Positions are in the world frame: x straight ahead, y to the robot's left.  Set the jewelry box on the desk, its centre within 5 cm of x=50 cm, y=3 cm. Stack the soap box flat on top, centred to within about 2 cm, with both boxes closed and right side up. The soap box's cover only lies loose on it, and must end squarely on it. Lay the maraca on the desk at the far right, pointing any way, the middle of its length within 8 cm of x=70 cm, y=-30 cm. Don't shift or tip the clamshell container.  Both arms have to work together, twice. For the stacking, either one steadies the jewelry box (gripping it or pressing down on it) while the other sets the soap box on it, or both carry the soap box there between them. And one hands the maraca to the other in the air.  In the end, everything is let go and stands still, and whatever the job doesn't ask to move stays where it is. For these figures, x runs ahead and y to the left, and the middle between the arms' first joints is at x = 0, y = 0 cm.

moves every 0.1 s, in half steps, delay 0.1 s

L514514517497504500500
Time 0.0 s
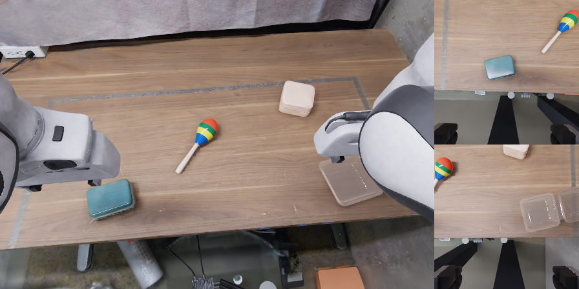C561 R564606303498600501600502507079e574524186 L441608290500600501599500510079e450524175

L528528536496510501500
L550550565491516503500
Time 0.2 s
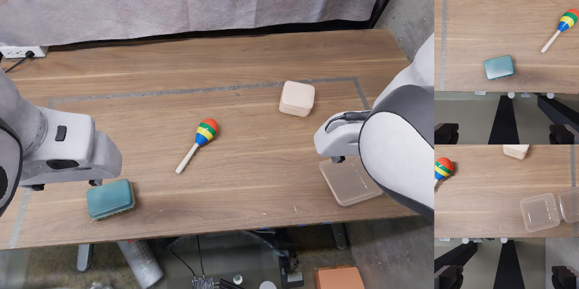C561 R564606303498600501600502507078e574524186 L443610293500600500600500507078e450522180

L559558581489520502500
L565562590486522502500
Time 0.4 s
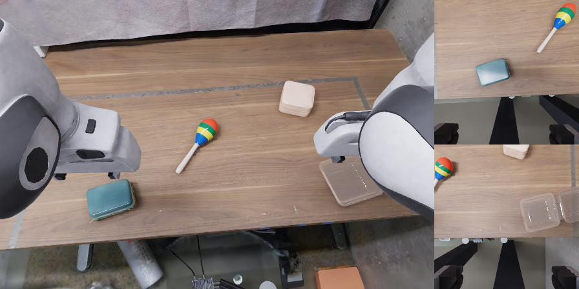C561 R564606303498600501600502507078e574524186 L449617301498600496600502499078e449519193

L565562590489522502500
L563562589489522502500
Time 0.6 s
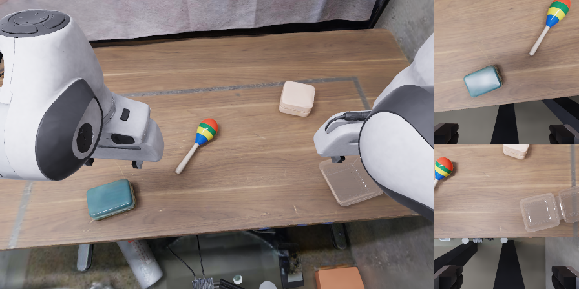C561 R564606303498600501600502507078e574524186 L456624310497600491600502491078e449517209

L563562586489520502500
L563564589487520504500
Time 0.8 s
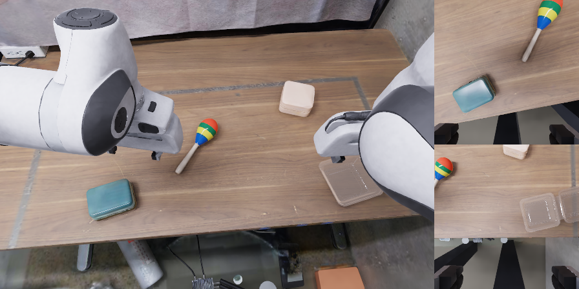C561 R564606303498600501600502507078e574524186 L463630318496599487598502483078e450519223

L565564590488522505500
L565562590487522504500
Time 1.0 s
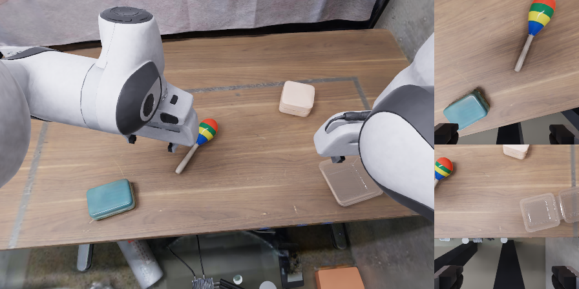C561 R564606303498600501600502507078e574524186 L468636325494599485597502476078e451521234

L563560589487522504500
L562562590487522504500
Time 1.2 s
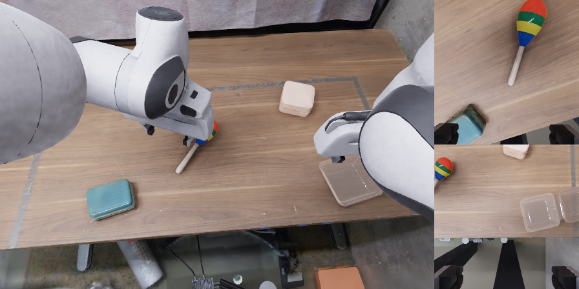C561 R564606303498600501600502507078e574524186 L476644336491598480594502466078e453529250

L565564590487522504500
L565562587487522504500
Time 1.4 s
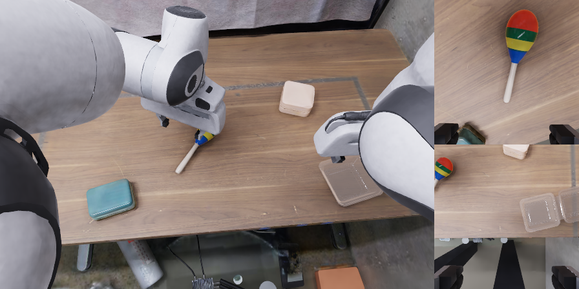C561 R564606303498600501600502507078e574524186 L483651345488596477591502458078e456537261

L561558586487520504500
L548546570490516504500
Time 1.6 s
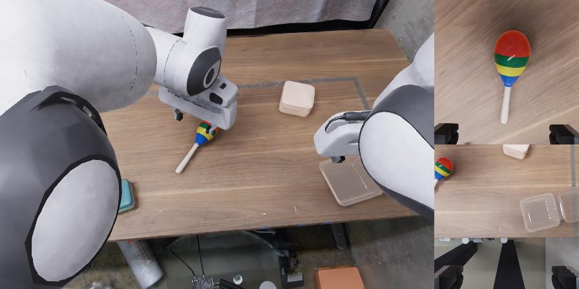C561 R564606303498600501600502507078e574524186 L488656351485596474588501453078e458545269

L538536555493512504500
L516514526496506501500
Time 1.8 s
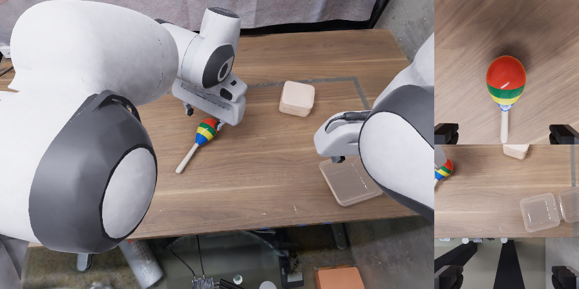C561 R564606303498600501600502507078e574524186 L493661358483595472585500448078e462554275

L505500509
L496496498
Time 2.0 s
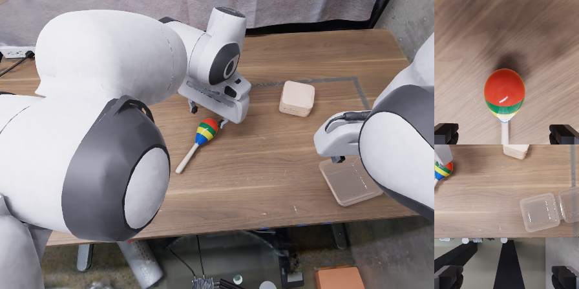C561 R564606303498600501600502507078e574524186 L494662360482594471584500447078e463558277

hold
hold
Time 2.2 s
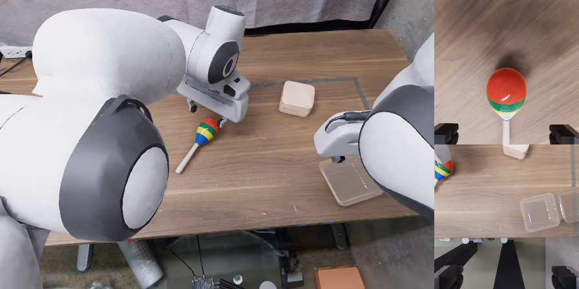C561 R564606303498600501600502507078e574524186 L494662360482594471584500447078e463557277

hold
hold
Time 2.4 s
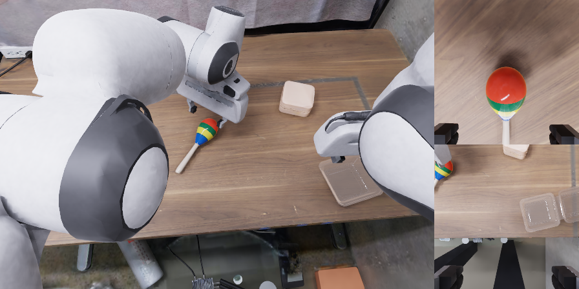C561 R564606303498600501600502507078e574524187 L494662360482594471584500447078e463557277

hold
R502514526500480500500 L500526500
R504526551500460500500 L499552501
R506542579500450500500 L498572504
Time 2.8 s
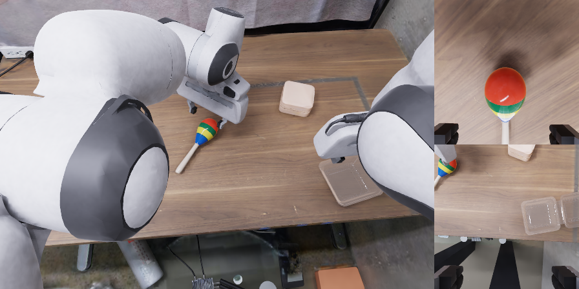C561 R564608306498600502598501518078e575523190 L494665360482594471585499447078e463559278

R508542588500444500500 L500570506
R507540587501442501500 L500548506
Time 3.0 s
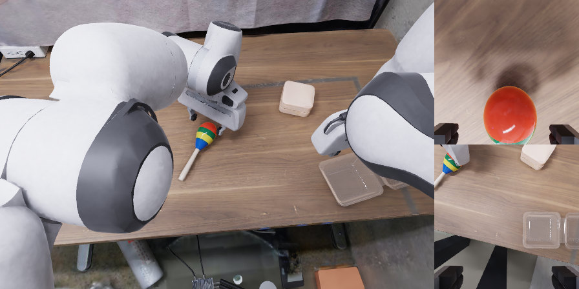C561 R565613314498600501593501537078e575519201 L494673360483594471585499447078e463562280

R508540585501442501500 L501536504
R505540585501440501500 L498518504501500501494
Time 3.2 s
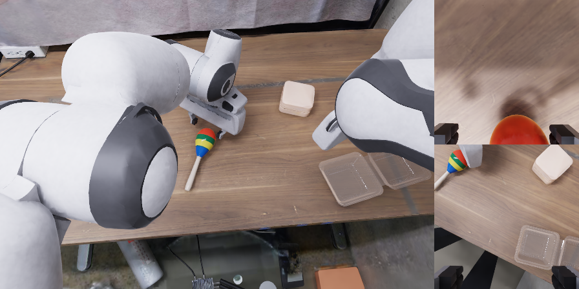C561 R565617323498600501582501557078e575517213 L494677360483594471585499447078e464565281

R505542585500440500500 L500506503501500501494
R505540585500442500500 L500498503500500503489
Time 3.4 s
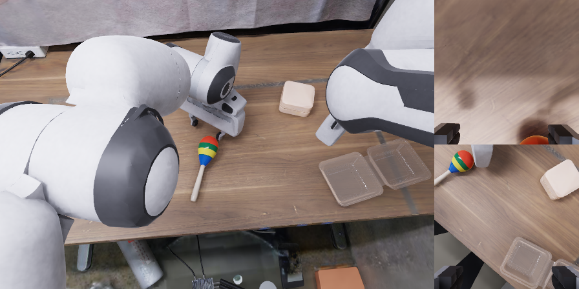C561 R566623333498600501563501578078e574517227 L494679360483594471585499447066e464566281

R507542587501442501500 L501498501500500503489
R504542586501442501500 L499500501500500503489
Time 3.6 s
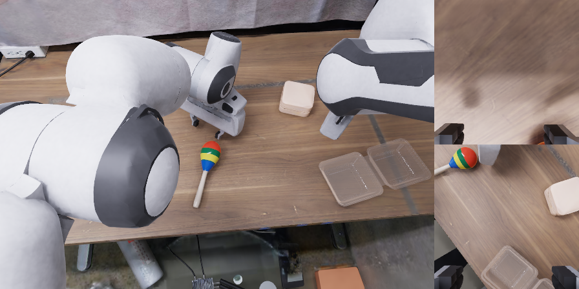C561 R567627342498600501544500590078e571519237 L494679360482594471585500447051e464566281

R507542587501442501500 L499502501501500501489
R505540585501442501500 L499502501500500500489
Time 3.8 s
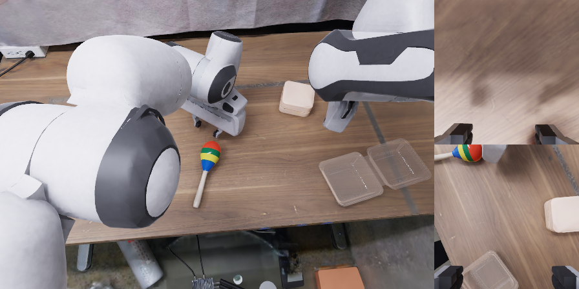C561 R567632351498600501523500597078e569521247 L494679360482594471585500447047e464566281

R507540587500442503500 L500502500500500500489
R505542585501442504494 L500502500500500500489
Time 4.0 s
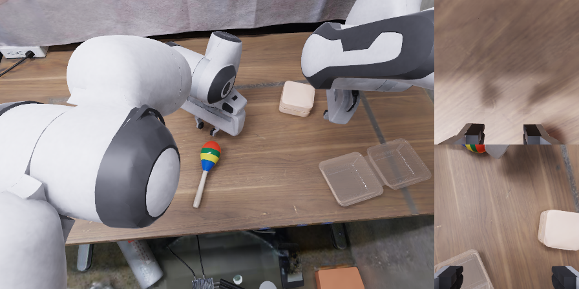C561 R568635357497600501506499600078e568524254 L494679361482594471585500447036e464566281

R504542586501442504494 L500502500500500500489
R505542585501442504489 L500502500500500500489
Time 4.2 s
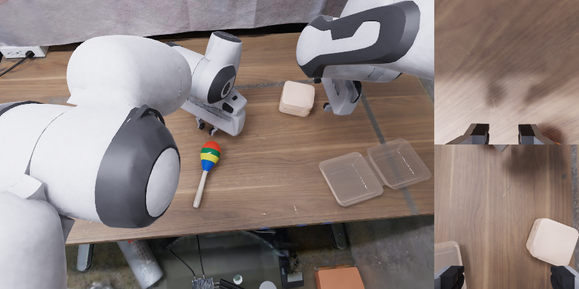C561 R568640368496600501478498598066e567530264 L494679360482594471585500447019e464566281

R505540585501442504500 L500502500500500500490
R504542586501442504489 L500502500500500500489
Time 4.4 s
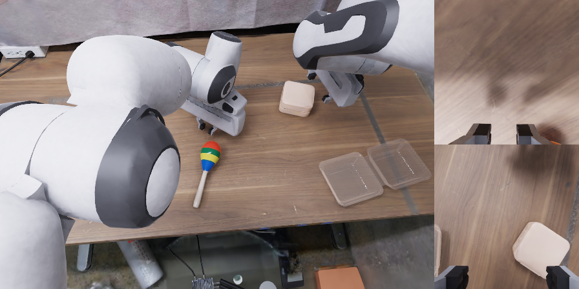C561 R569644374495600500462498593064e567534270 L494679360482594471585500447011e464566281

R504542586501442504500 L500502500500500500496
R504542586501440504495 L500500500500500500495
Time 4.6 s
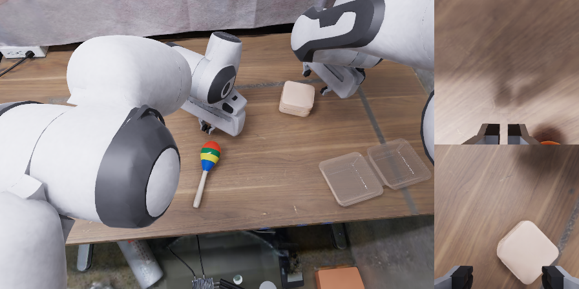C561 R569648383494600500443497582057e568541278 L494679360482594471585500447003e464566281

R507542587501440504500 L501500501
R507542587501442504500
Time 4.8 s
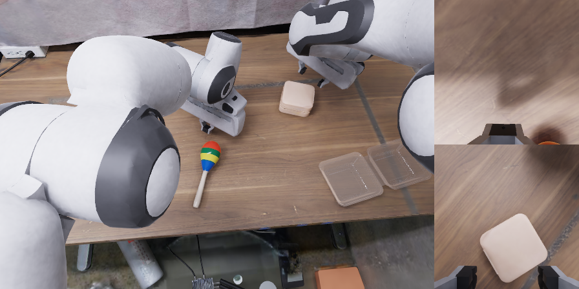C561 R570654394492600499422495562053e571551286 L494679360482594471585500447000e464566281

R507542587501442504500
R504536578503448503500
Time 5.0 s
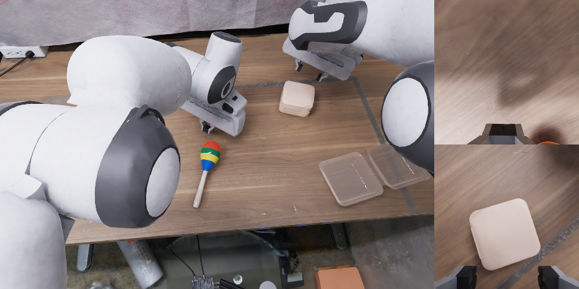C561 R571657400491600498413493548053e572558291 L494679360482594471585500447000e464566281

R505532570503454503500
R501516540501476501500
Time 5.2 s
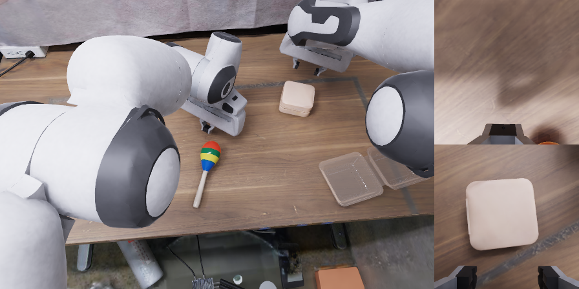C561 R571661407491600498405492531053e574568296 L494679361482594471585500447000e464566281

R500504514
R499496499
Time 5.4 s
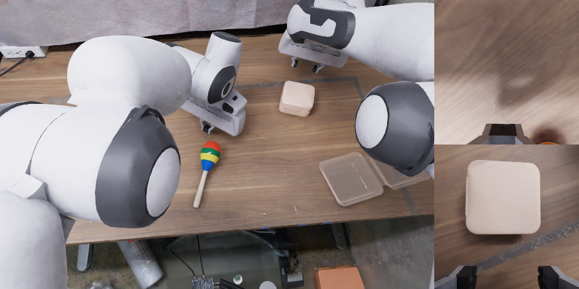C561 R571663411490599497404491525053e575573298 L494679361482594471585500447000e464567281

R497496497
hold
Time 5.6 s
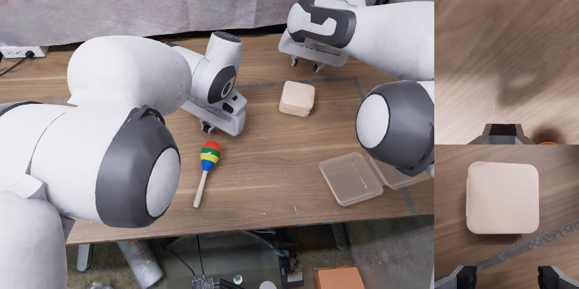C561 R571662411490599497404491525053e575573298 L494679361482594471585500447000e464567281

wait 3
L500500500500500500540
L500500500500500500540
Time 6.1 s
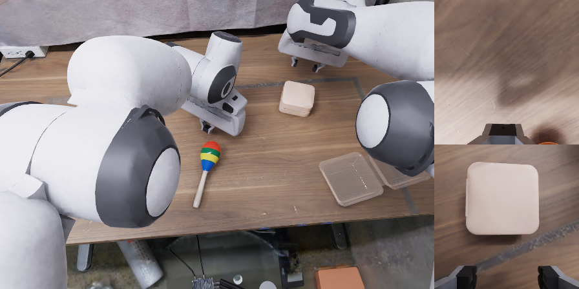C561 R571662411490600497404491525053e575573298 L494679361482594471585500447009e464567281

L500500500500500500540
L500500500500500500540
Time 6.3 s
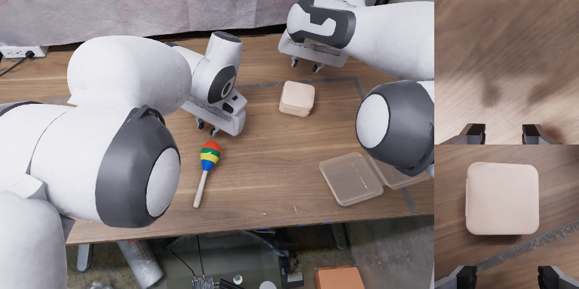C561 R571662411491600497404491525053e575573298 L494679361482594471585500447045e464567281

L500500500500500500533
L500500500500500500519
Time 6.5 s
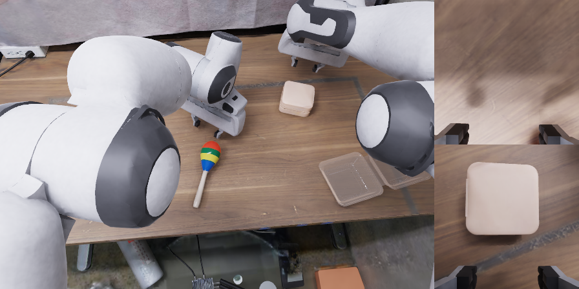C561 R571662411491600497404491525053e575573298 L494679361482594471585500447075e464567281

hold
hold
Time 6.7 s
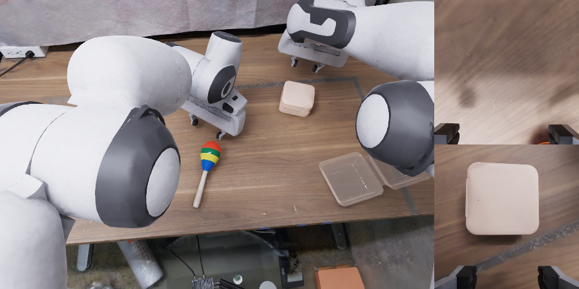C561 R571662411491600497404491525053e575573298 L494679361482594471585500447076e464567281

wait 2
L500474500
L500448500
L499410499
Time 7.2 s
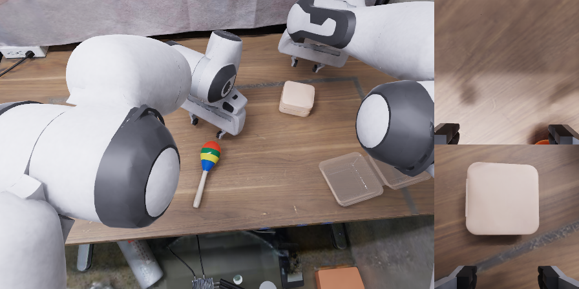C561 R571662411491600497404491525053e575573298 L494674361482594471585500447076e464564280

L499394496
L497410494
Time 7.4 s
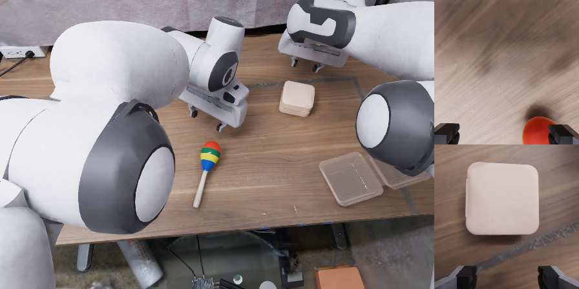C561 R571662411491600497404491525053e575573298 L494663361482594472585500447076e463559278

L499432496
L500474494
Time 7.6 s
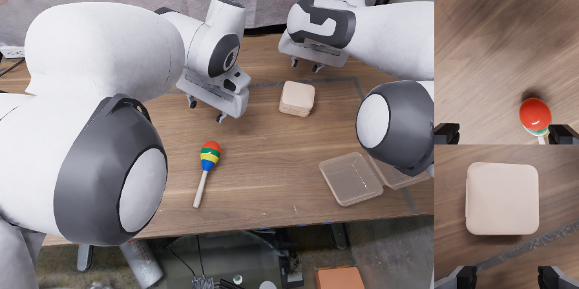C561 R571662411491600497404491525053e575573298 L494656361481594472585501447076e463556276

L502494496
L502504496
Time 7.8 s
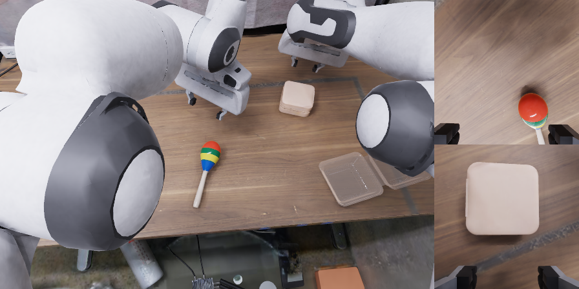C561 R571662411491600497404491525053e575573298 L494654361481594471585500447076e462554275

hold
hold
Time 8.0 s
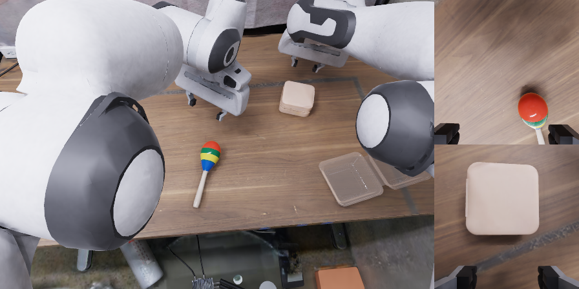C561 R571662411491600497404491525053e575573298 L494655361482594471585500447076e462554275

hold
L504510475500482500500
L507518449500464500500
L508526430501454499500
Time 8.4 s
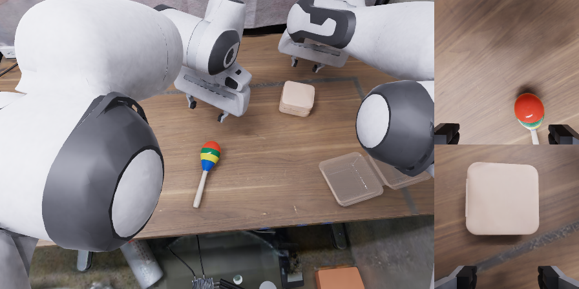C561 R571662411491600497404491525053e575573298 L495657356485594468591500459076e462552274

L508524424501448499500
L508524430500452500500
